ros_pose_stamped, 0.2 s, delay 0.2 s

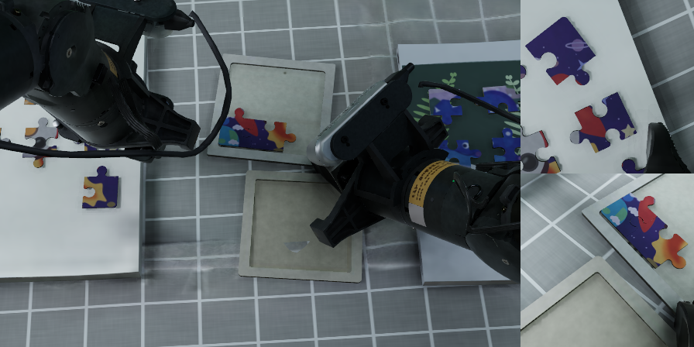R 319 -28 16, 54 55 -64, 71 -70 -1, 0. L 324 135 62, 20 -15 -97, -35 -93 7, 32. Camera -25 19 711, 43 2 -90, 1 -100 -2
right_pose: {position: {x: 0.3185, y: -0.0285, z: 0.0164}, orientation: {x: -0.835, y: -0.349, z: -0.391, w: 0.167}}
right_gripper: {position: 0.0000}
left_pose: {position: {x: 0.3235, y: 0.1351, z: 0.0619}, orientation: {x: 0.976, y: -0.173, z: 0.115, w: 0.058}}
left_gripper: {position: 0.0325}

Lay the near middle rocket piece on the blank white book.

right_pose: {position: {x: 0.3187, y: -0.0282, z: 0.0162}, orientation: {x: -0.835, y: -0.349, z: -0.391, w: 0.167}}
left_pose: {position: {x: 0.3362, y: 0.0864, z: 0.0665}, orientation: {x: 0.923, y: -0.342, z: 0.150, w: 0.096}}
left_gripper: {position: 0.0352}
